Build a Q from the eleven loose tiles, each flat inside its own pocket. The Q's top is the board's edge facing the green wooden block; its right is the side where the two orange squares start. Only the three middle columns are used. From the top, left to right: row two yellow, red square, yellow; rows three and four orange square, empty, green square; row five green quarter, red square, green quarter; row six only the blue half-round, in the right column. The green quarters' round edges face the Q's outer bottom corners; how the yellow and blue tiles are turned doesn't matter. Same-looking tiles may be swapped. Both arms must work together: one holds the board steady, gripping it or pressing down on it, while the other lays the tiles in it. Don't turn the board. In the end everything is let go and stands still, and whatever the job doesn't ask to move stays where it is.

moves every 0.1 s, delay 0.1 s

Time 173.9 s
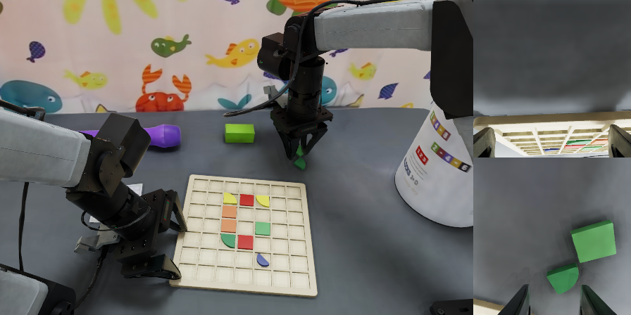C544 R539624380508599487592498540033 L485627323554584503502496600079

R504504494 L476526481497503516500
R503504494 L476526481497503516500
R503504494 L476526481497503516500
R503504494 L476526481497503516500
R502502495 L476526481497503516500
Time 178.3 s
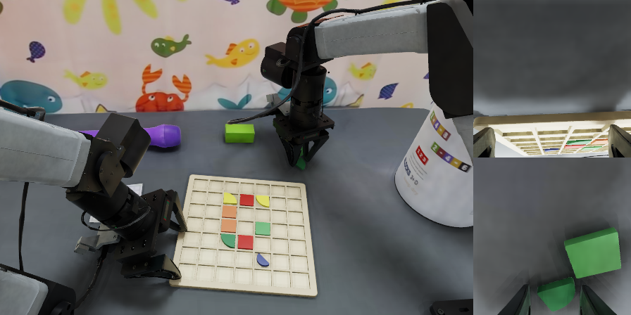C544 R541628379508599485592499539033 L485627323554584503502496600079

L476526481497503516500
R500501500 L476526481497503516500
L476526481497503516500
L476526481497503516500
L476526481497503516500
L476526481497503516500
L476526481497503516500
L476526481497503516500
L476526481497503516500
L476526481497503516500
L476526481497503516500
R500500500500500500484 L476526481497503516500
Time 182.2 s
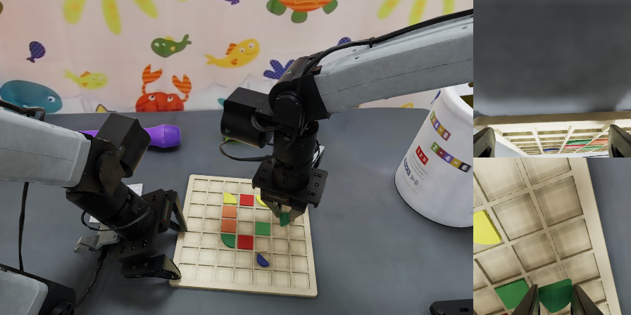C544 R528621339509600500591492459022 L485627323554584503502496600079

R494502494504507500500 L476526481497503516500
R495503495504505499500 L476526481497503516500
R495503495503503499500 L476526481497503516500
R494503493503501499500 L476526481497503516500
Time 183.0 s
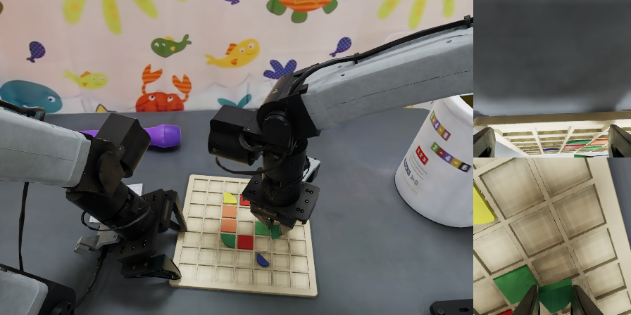C544 R525625334510600501588492453022 L485627323554584503502496600079

R494496499503500501500 L476526481497503516500
R494495500504500501500 L476526481497503516500
R494495500504500501500 L476526481497503516500
R495495500503500501500 L476526481497503516500
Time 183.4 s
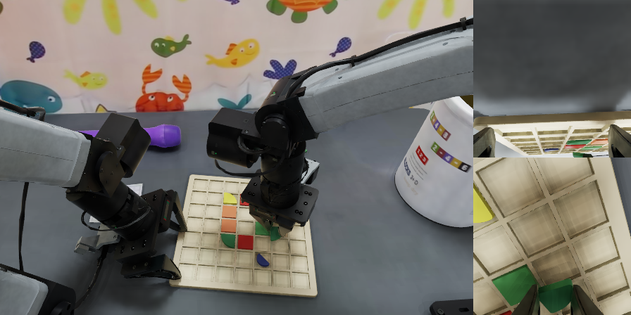C544 R524625334510599501587491452022 L485627323554584503502496600079

R495495501503500501500 L476526481497503516500
R496496502 L476526481497503516500
R496496502 L476526481497503516500
R496496502 L476526481497503516500
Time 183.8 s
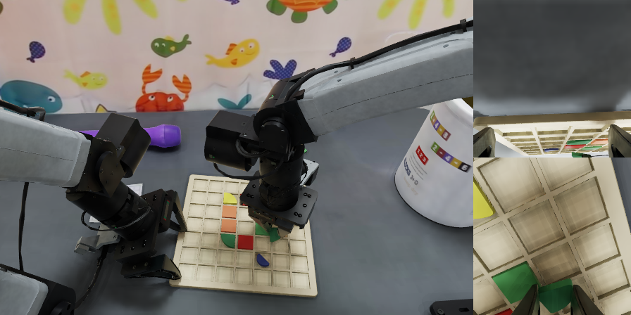C544 R524625334511599503587492452022 L485627323554584503502496600080

R496496501 L476526481497503516500
R497497501 L476526481497503516500
L476526481497503516500
L476526481497503516500
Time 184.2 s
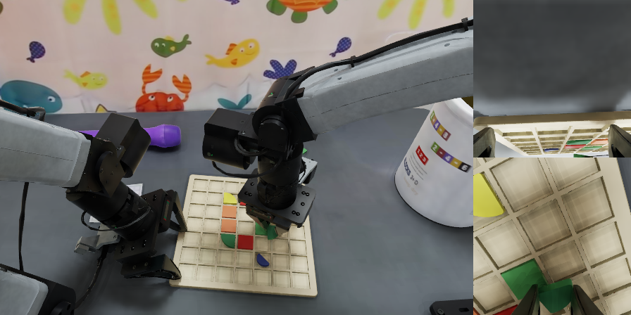C544 R523624334510599504587493452022 L485627323554584503502496600079

L476526481497503516500
R496501498500501501500 L476526481497503516500
R494503496500502501500 L476526481497503516500
R492505495500503500500 L476526481497503516500
R495505496 L476526481497503516500
R496508495 L476526481497503516500
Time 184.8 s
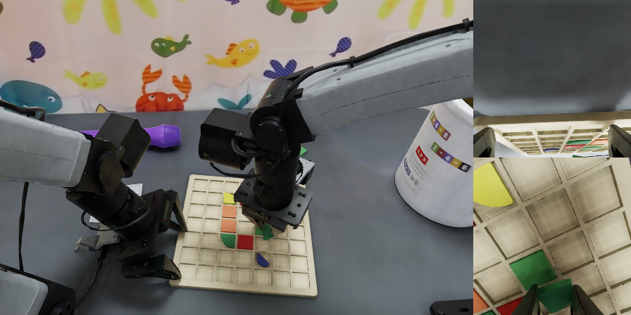C544 R521624333508600505587495451022 L485627323554584503502496600079

R498510494 L476526481497503516500
R498510494 L476526481497503516500
R498509495 L476526481497503516500
R497508496 L476526481497503516500
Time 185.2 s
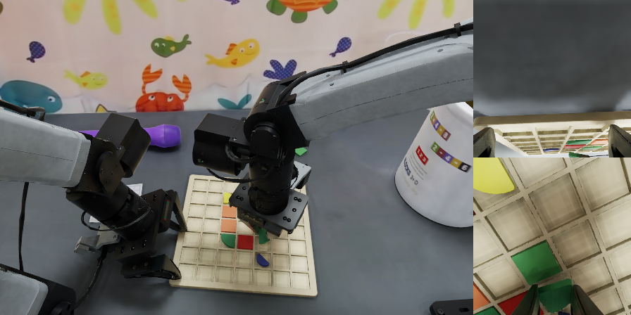C544 R519625332508600505586495450022 L485627323554584503502496600079

R498507497 L476526481497503516500
R499507497 L476526481497503516500
R501507498 L476526481497503516500
R501507499 L476526481497503516500
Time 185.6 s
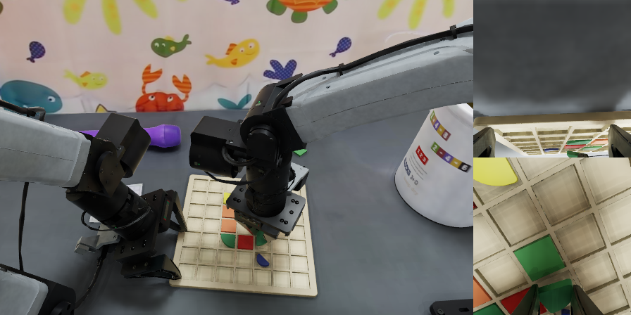C544 R518625331508600505586495450022 L485627323554584503502496600079

R501507499 L476526481497503516500
R501507499 L476526481497503516500
R501505499 L476526481497503516500
R501502499 L476526481497503516500
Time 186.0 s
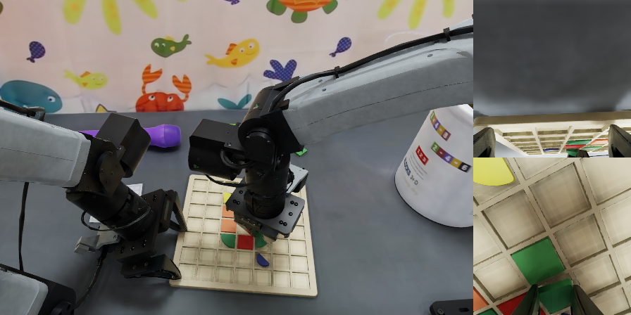C544 R519626331509599504586494450022 L485627323554584503502496600080

L476526481497503516500
L476526481497503516500
R498501497 L476526481497503516500
R496502495 L476526481497503516500
R496501495 L476526481497503516500
R497501495 L476526481497503516500
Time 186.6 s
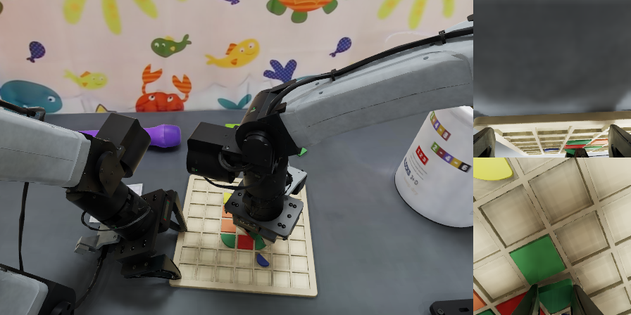C544 R518627330510599504586494450022 L485627323554584503502496600080

R497501495 L476526481497503516500
R497501495 L476526481497503516500
R497501495 L476526481497503516500
R497501495 L476526481497503516500
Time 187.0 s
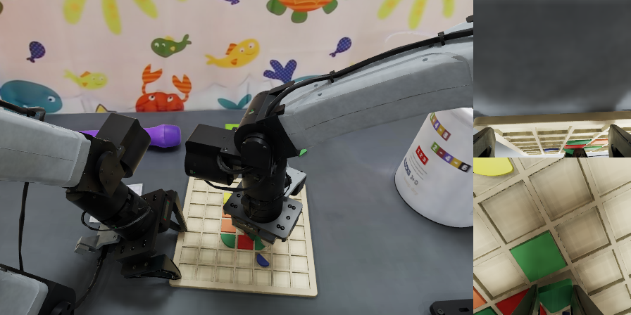C544 R518627330510599505586494449022 L485627323554584503502496600079

R497501495 L476526481497503516500
R497501496 L476526481497503516500
R497501497 L476526481497503516500
R497501497 L476526481497503516500
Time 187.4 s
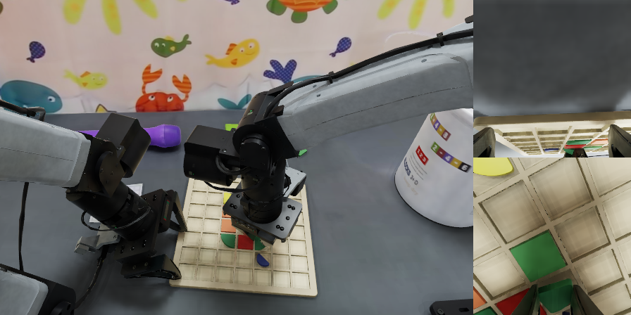C544 R518627330511599506586494449022 L485627323554584503502496600079

R497501497 L476526481497503516500
R498501497 L476526481497503516500
R498501496 L476526481497503516500
R498501495 L476526481497503516500
R498501495 L476526481497503516500
R498502494 L476526481497503516500
R498502494 L476526481497503516500
R498501494 L476526481497503516500
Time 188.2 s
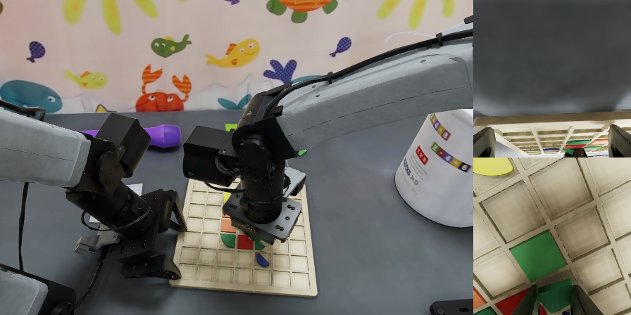C544 R518627330511599506586494449022 L485627323554584503502496600080

R498501494 L476526481497503516500
R498502494 L476526481497503516500
R498502494 L476526481497503516500
R498502494 L476526481497503516500
R498502494 L476526481497503516500
R498502494 L476526481497503516500
R498502494497500502514 L476526481497503516500
R498502494497500502511 L476526481497503516500
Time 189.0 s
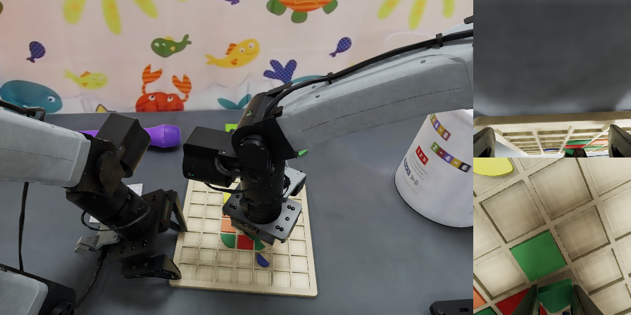C544 R517627330510599506586494449028 L485627323554584503502496600080

R501501496498500500505 L476526481497503516500
R505500500 L476526481497503516500
R506500502 L476526481497503516500
R505500503 L476526481497503516500
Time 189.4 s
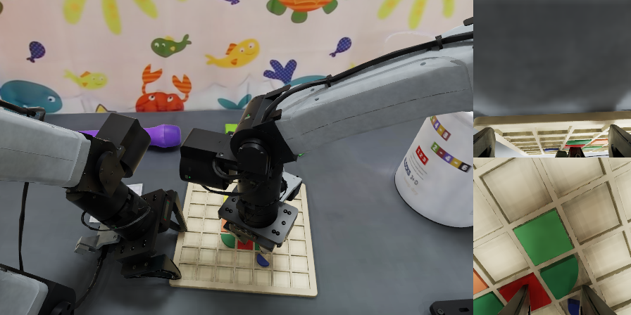C544 R516627328508600504586495450034 L485627323554584503502496600080

R499484505502500503500 L476526481497503516500
R493467507503500506500 L476526481497503516500
R498461519503503506500 L476526481497503516500
R500457533504505506500 L476526481497503516500
R501464533504505506500 L476526481497503516500
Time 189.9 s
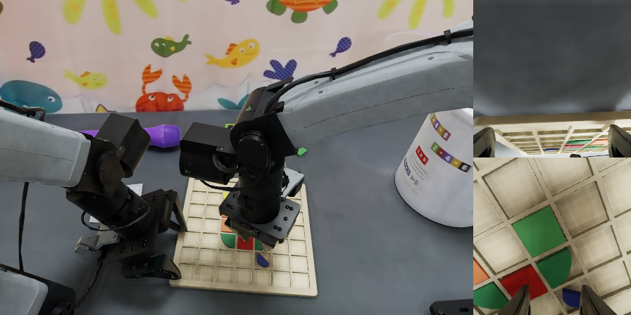C544 R516623329508600503586494449034 L485627323554584503502496600080

R506471538504504505500 L476526481497503516500
R511474540504503503500 L476526481497503516500
R513473546505503503500 L476526481497503516500
R513474549505503503500 L476526481497503516500
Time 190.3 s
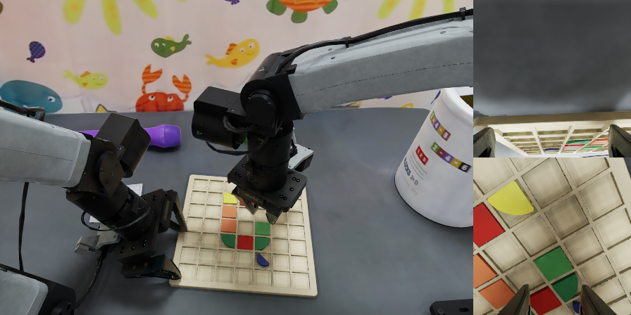C544 R519619339508600502581495442034 L485627323554584503502496600080

R515476549505502502500 L476526481497503516500
R515479549505501502500 L476526481497503516500
R517483549505501501500 L476526481497503516500
R519488549505501499500 L476526481497503516500
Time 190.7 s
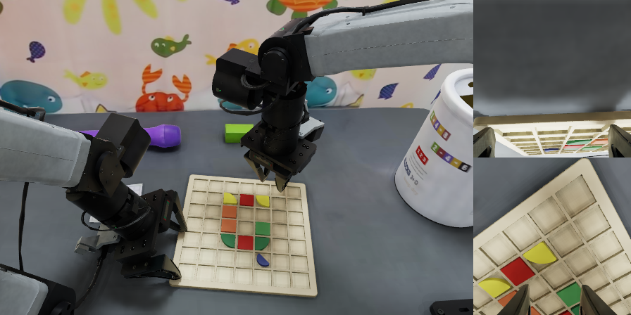C544 R523613354505600503577498437034 L485627323554584503502496600080

R520492548504501498500 L476526481497503516500
R522497548504502497500 L476526481497503516500
R523500548504502496500 L476526481497503516500
R523500548504502496500 L476526481497503516500
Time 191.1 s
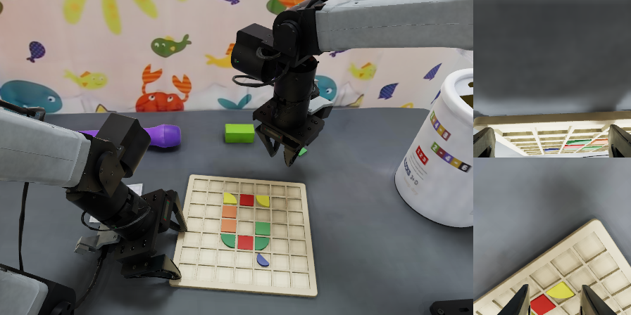C544 R527612366505600503574499433034 L485627323554584503502496600080

R523504546504503496500 L476526481497503516500
R523507543504503496500 L476526481497503516500
R521508538504503496500 L476526481497503516500
R516504527504501496500 L476526481497503516500
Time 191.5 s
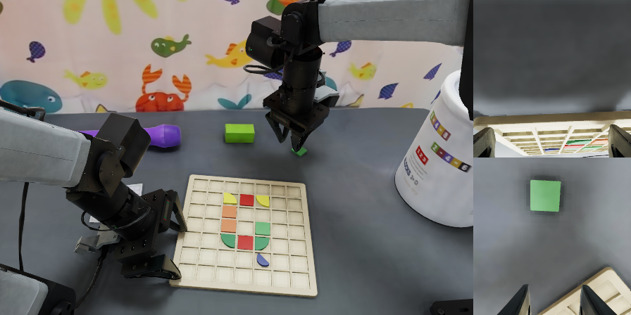C544 R534616379507600503570497428034 L485627323554584503502496600080

R513506520504501497500 L476526481497503516500
R510508516505500498500 L476526481497503516500
R511511515504501497500 L476526481497503516500
R515514511502501495500 L476526481497503516500
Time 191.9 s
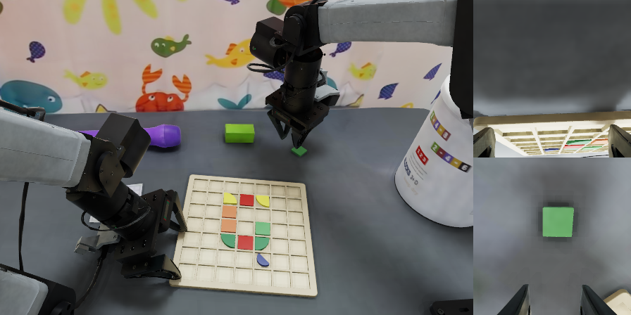C544 R534618383506600506569500427034 L485627323554584503502496600080

R516514508501501495500 L476526481497503516500
R516513506501501495500 L476526481497503516500
R516511506501500495500 L476526481497503516500
R515512506501500495500 L476526481497503516500
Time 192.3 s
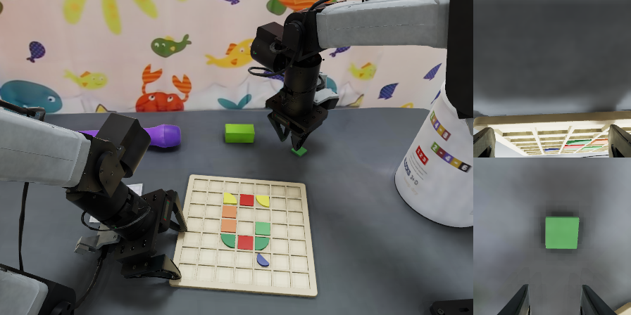C544 R534621384507600506568500427034 L485627323554584503502496600080

R515513506501500495500 L476526481497503516500
R516514505501500495500 L476526481497503516500
R516511505501500496500 L476526481497503516500
R515508505501500496500 L476525481497503516500
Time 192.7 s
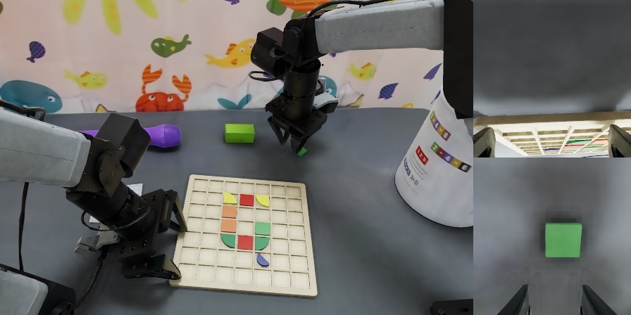C544 R535624384507600506568500426034 L485627323554584503502496600080

R514505505501499496500 L476526481497503516500
R513504505501499496500 L476526481497503516500
R513504504501499496500 L476526481497503516500
R513504504501499496500 L476526481497503516500
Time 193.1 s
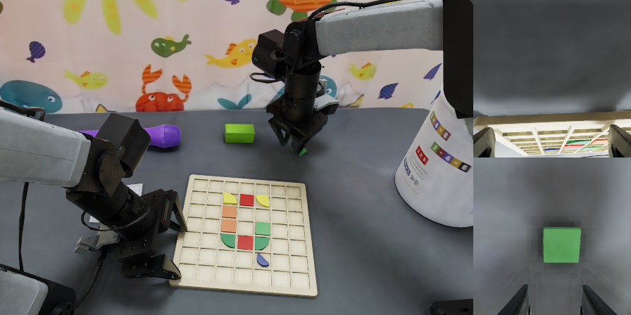C544 R536625385507600506568499426034 L485627323554584503502496600080

R511502504501500496500 L476526481497503516500
R506500503 L476526481497503516500
R503500502 L476526481497503516500
L476526481497503516500
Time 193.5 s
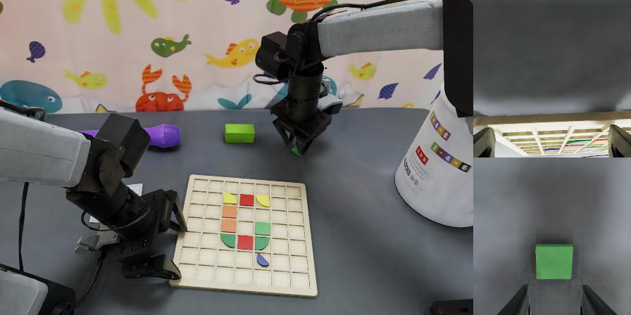C544 R538625386510599507568498427034 L485627323554584503502496600080

L476526481497503516500
L476526481497503516500
L476526481497503516500
R500504500 L476526481497503516500
R500506501 L476526481497503516500
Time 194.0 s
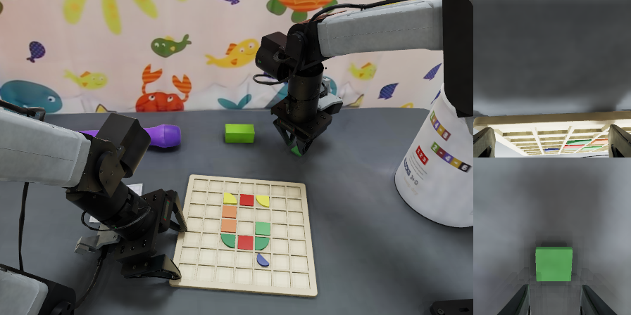C544 R538625386511599507568498427034 L485627323554584503502496600080

R500508502 L476526481497503516500
R501509502 L476526481497503516500
R501508501 L476526481497503516500
R501508500 L476526481497503516500
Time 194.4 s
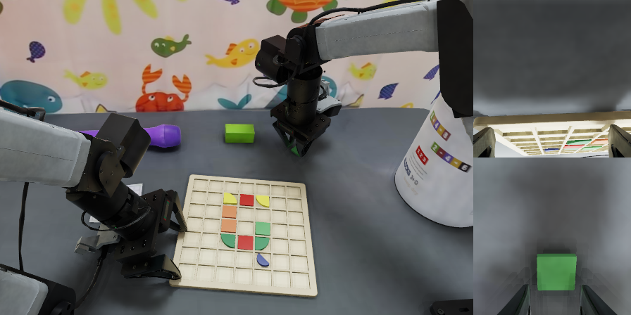C544 R539627386511599507568498426034 L485627323554584503502496600080

R501506500 L476526481497503516500
R501505500 L476526481497503516500
R501503500 L476526481497503516500
R500502500 L476526481497503516500
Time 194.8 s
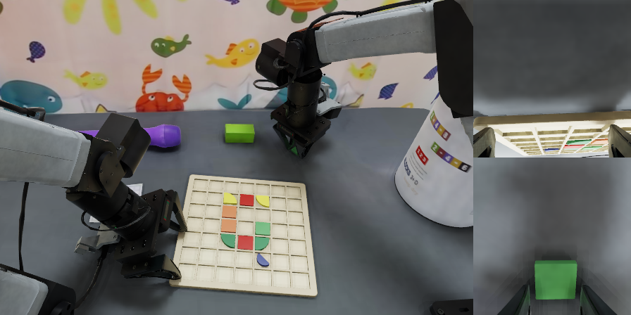C544 R539629387511599507568498426034 L485627323554584503502496600080

L476526481497503516500
L476526481497503516500
L476526481497503516500
L476526481497503516500
L476526481497503516500
